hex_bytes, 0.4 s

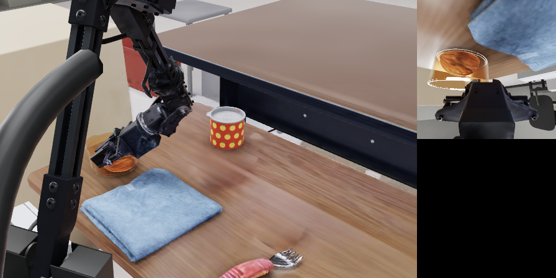R -171 374 602, -79 61 6, -7 1 -100, 20. Camera 418, 0 50 87, 100 0 0

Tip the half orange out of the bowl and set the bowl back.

8037EE803800800800A9F
